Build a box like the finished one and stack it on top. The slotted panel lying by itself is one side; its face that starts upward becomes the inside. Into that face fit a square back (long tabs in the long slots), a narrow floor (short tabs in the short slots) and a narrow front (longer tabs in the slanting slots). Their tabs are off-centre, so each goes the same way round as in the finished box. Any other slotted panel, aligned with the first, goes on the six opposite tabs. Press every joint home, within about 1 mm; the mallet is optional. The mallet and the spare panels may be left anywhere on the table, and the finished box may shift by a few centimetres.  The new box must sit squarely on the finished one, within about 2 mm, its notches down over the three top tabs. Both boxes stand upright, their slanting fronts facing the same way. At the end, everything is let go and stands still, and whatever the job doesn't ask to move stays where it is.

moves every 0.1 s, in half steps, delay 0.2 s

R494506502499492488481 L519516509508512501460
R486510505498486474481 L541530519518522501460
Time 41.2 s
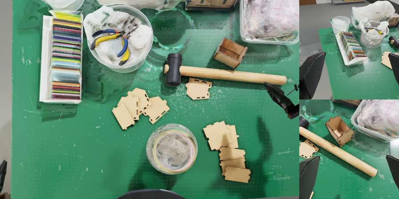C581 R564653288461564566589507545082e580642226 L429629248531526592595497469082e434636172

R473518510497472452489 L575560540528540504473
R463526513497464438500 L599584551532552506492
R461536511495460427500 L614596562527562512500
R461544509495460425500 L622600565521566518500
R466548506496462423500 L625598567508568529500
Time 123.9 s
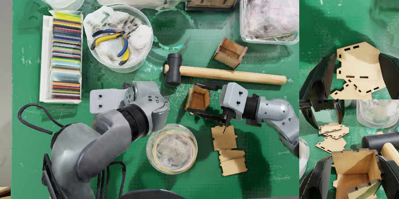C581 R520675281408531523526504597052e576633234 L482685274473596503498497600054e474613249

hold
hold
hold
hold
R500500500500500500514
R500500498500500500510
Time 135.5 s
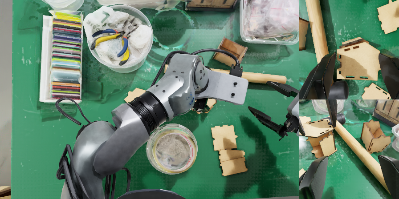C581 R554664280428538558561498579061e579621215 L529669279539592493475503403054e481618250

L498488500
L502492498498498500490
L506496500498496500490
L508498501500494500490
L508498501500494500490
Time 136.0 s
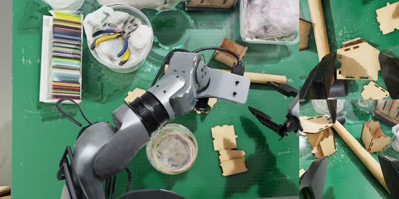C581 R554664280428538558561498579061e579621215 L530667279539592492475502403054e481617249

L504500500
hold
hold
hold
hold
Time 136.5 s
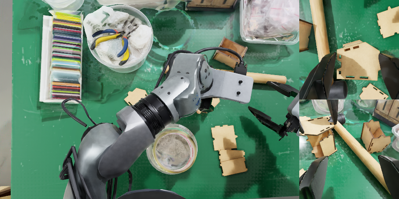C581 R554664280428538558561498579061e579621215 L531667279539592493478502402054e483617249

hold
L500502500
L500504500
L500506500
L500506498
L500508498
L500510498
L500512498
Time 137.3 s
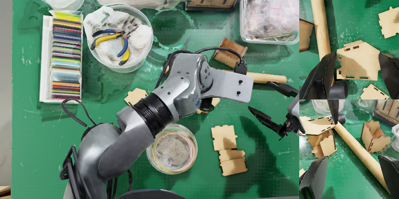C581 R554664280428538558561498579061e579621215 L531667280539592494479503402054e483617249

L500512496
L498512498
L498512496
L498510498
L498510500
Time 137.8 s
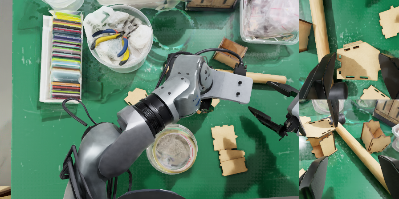C581 R554664280428538558561498579061e579621215 L531669279539592494478503402054e483618249

L498508500
L498506500
hold
hold
hold
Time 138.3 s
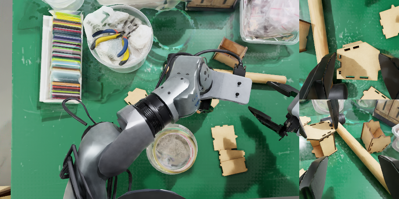C581 R554664280428538558561498579061e579621215 L531670279539592494478503402054e482618249

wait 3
L498504500
L498508498498500500490
L496512498496500502490
L496514496
L496518494496504504490
L495520492496508506490
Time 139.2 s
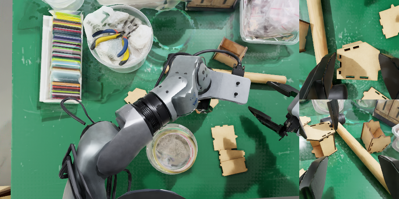C581 R554664280428538558561498579061e579621215 L531670279540591493478502402054e482619250

L495522492496500506490
L494522494497490508490
L496518494498494506490
L494518494496500506490
L494518494496504506490
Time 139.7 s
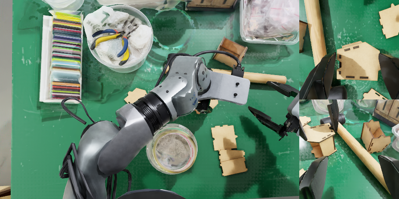C581 R554664280428538558561498579061e579621215 L531671279540591492478501402054e482619250

L494518494498504506490
L494518494498502506490
L495518492498502506490
L494516494
L494516494498500506490
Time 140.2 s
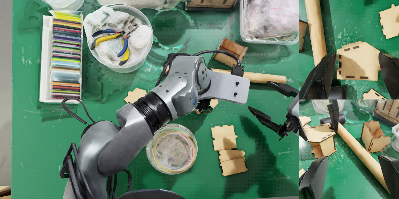C581 R554664280428538558561498579061e579621215 L531671279540591492478501402054e482619250

L494516496498500506490
L494516496
L494516494498502506490
L495518492498502506490
L495518492498502506490
L494516494498500506490
L494516496498500506490
L494516496498500506490
R500500498500500500518 L494504494498500506490
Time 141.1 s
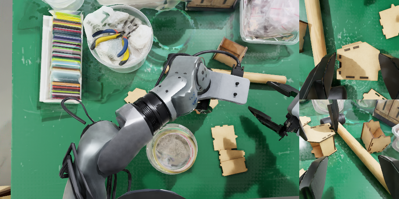C581 R554664280428538558561498579061e579621215 L531671279540591492478501402054e482619250

R500500500500500500518 L495492492498502506490
R500500500500500500511 L497480492496502504490
L498470494
L506454496495506490490
L511446493489512481490
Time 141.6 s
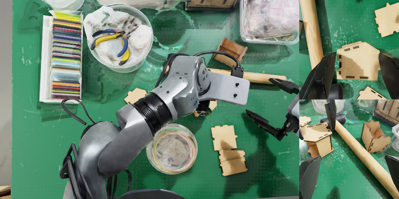C581 R554664280427538557561498579079e579621215 L530670278538592489478498403054e482619250

L518432499488516467490
L522424506491516459490
L526414526492504447490
L533406541491492437490
R506496498506508504500 L546418553485472431490
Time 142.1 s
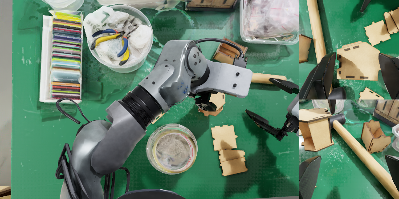C581 R554664280427538557561498579079e579621215 L533658278554582479470496405054e480619251

R512492499514516507500 L554434556483460431490
R518480501527530516500 L556450556475454432490
R522470504538540523500 L554456552471454434490
R520460507546548527500 L549458550463454435490
R517454511548552528500 L543456545460458437490
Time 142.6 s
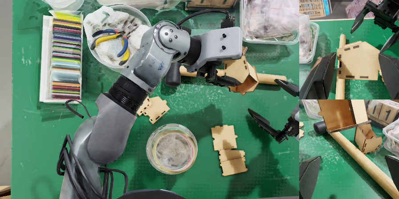C581 R557663280433529569570494571079e579622214 L542646290589545489492492401054e478626254

R509448513548552528500 L535454539454462439490
R503444512548550528500 L529452536450464438490e502550506
R495440516548548528500 L522450530446470440490
R487440517546546527500 L520450524446474442490
R483446517538538523500 L517450517444478444490
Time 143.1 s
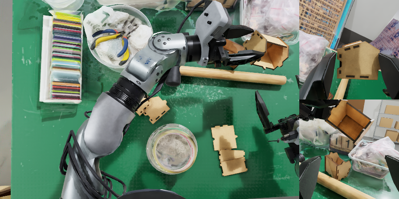C581 R561653285467489594594490532079e580626218 L548641301599503515515456411054e477637256

R483450515535532517500 L513448513440478442490
R486460521521520510500 L510452505455486455490
R488466529514510505500 L508450497472492468490
R496478528506506502500 L504462494489498483490
R496488524 L507472488497502490490
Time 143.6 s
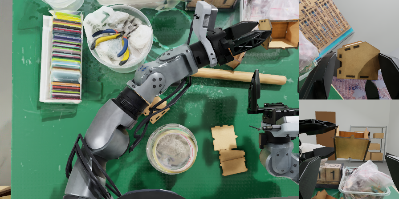C581 R558643289494462592600498506079e580631226 L550637307591481538508420440054e477648255

R497494514 L507480488500504494490
R498496506 L509482489502504494490
R496498502 L509484487502504494490
R496498502 L509484487502504496490
R496498502 L507484488
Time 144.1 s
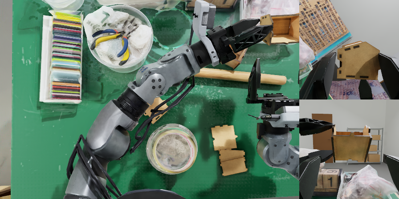C581 R558641293497461592600499503079e579631228 L550635307589479540506418444054e477649255

R496496500 L502492494
R498496500 L502494496
L502496496
hold
hold
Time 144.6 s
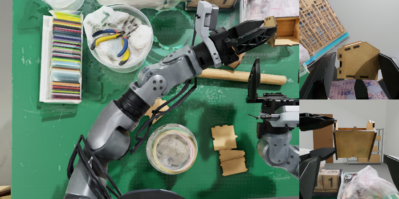C581 R558641293496461592600499504079e579631228 L550633306589477539503418443054e477649255

hold
R503490520498498500500
R503484538498496500500
R509486545496498500500
R509494539
R506494532
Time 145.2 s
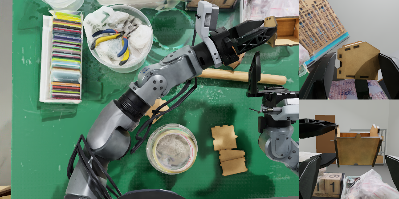C581 R557638297494461592600500506079e579631228 L550633306589477539504418443054e477649255

R502494526
R502494522
R501494520
R501494516
R499492514
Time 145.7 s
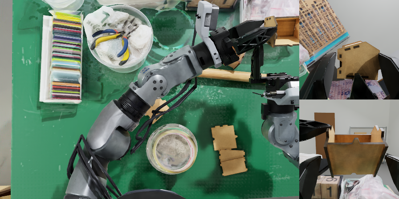C581 R558637303494463593600500506079e578630230 L550633306589477539504418443054e477649255

R499492514
R499492516
R499494510500500500460
R500496506500500500460
R500498502500500500474
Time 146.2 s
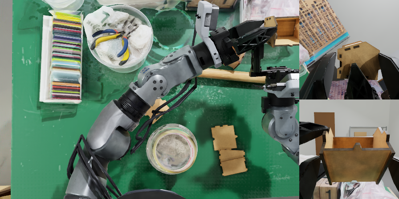C581 R558636306494463593600500506073e577631232 L550633306589477539504418443054e477649255

R500498502502500500482
R500496502502500500482
R500496502502500500482
hold
hold
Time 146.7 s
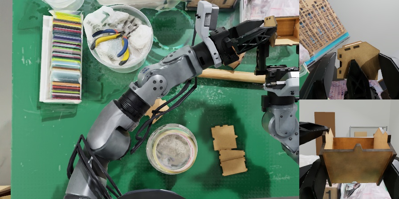C581 R558636306494463593600499507059e577631232 L550633306589477539504418443054e477649255

hold
hold
L500502500500502500526
L500502500500502500526
L500502502500500500519
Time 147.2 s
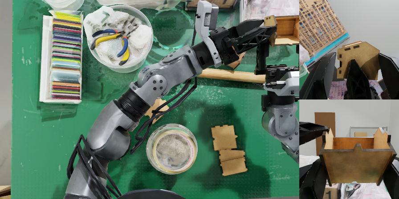C581 R558635306494463593600499507059e577631232 L550633306589477538503418443057e477648255

L498502506
L498502504
L498502504
hold
L494502498
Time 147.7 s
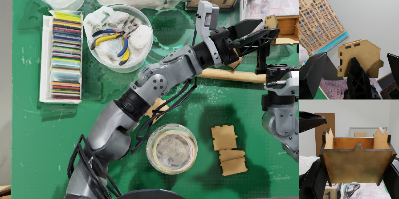C581 R558635306494463593600499506059e577631232 L551633306590476538503418443078e477648255

L488504495
L471508486
L455512479
R490516501488506503490 L450502476520490497500e459568483
R480532503477512506490 L456488475540480495500e474570474
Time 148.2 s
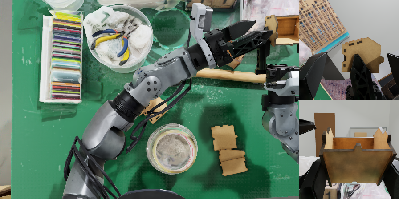C581 R558635306494463593600499506059e577630232 L547635305589477539504418443078e474652255

R464558503457520509490 L455466491557472494500
R456576503445528512490 L447446506561468494500
R454582503441532512490 L443438516536486497500
R458578503443532510490 L440440520512502499500
R468572506447540508490 L453456515492510501500
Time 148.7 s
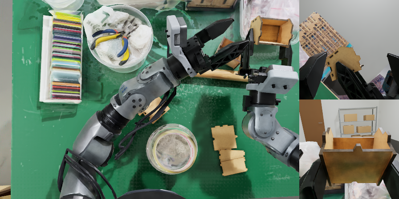C581 R552644307509486599599507492059e575630235 L536632304582463543511437424078e467662252

R471570508449548506490 L471474506482512499500
R486558505464542503490 L488490501486508499500
R500544502478534500490e465530536 L494494502492504499500e510504499
R510524501494520500490e487526513 L496498502e514510497
R502508502500508500490 L494500504
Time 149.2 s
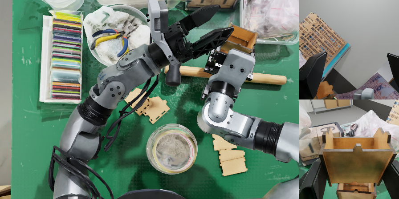C581 R544660308536522591593504463059e566632248 L529624305585464540508435424078e462657254

R502490504 L494504506
R498492504 L498504502
R498492504
R498492504
R496494502
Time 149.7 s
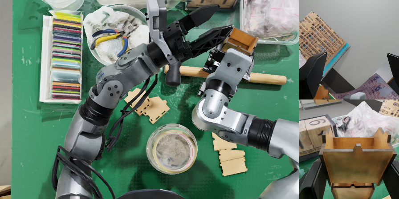C581 R545663307542524588590503456059e564635249 L528624306585465540508434425078e463658254

R496494502
R498496502
hold
hold
R500506500
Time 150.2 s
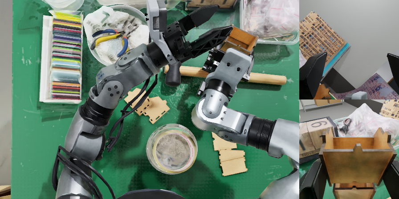C581 R544662308541523588590504457059e564635249 L528624306585465540508434425078e463658254

R502512502502502502490
R502516502
R502514500
R502512500
R502512498
R500512500
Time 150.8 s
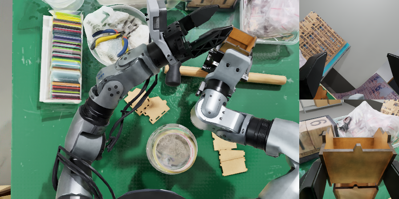C581 R544664308541523588590505456059e563637250 L528624306585465540508434425078e463658254

R500512500
R502514498
R502514496498500500490
R500510498
R500506498
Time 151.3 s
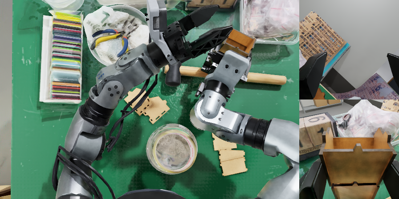C581 R545666308542523588590505456059e563638250 L528624306585465540508434425078e463658254

R500506498
R500506498
R500506498
R500506498
R500506498
R500506498
R500506498
R502506498
R502504500
R500504500
R500504500
R500504498
R500504498
R500504500
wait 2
R504504498498500502490
R508504497498498506490
R510504495
R511504493
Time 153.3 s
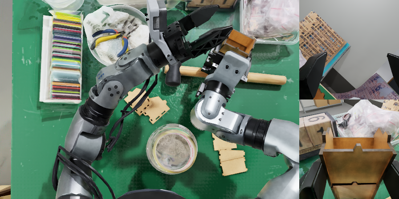C581 R545666308541523588590506457059e563638250 L528624306585465540508434425078e463658254

R509506493
R506506494496504498490
R506510494494504494490
R506516494491504491490
R507522492489504491490
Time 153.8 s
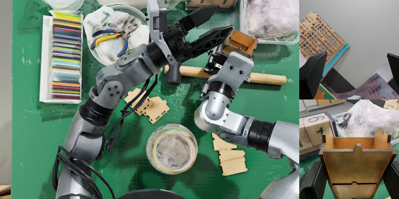C581 R545666308539523589590508458059e565638249 L528624306585465540508434425078e463658254

R507528490485504489490
R507532490483504491490
R505534490483504491490
R505534490485504491490e500516500
R507532488484502493490e502516498
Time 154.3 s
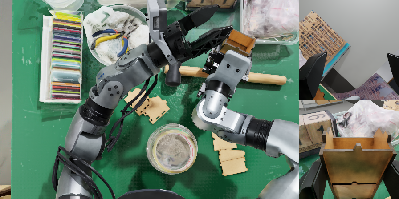C581 R545667308541524588590504457059e564638249 L528624306585465540508434425078e463658254

R505528490488500493490
R505528488488500495490
R505526488490502497490
R505526490490502497490
R505528490490502497490
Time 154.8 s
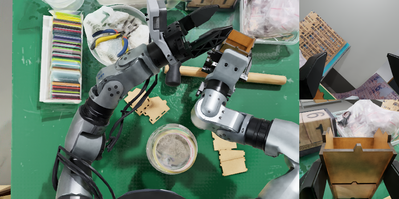C581 R545667308542525587590501457059e564638250 L528624306585465540508434425078e463658254

R505526490490502497490
R505526490490502497490
R505526488490502497490
R505526488490502497490
R505526490490500497490
R505526490490500497490
R502514494494500500490
R502502498500500500490
R502506498498502500520
R504510496498502500520
R504504498500502500515
R500486504506500502500
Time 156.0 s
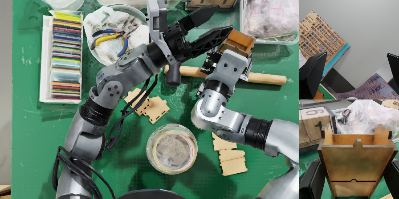C581 R545669307542527587590499457069e564639250 L528624306585465540508434425078e463658254

R500482506508500503500
R500482506506500500500
R500484504506500500500
R496470496504496500500
R493456489502494500500
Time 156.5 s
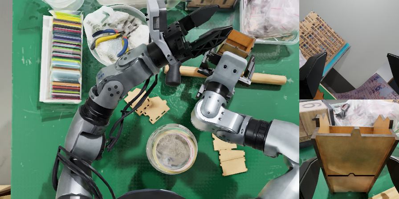C581 R545670307542528586590499457077e564639249 L528624306585465540508434425078e463658254

R484440475500484500500
R477438464498476500500
R473440458496470500500
R467448457496466500500
R474472472496476502500e520484471
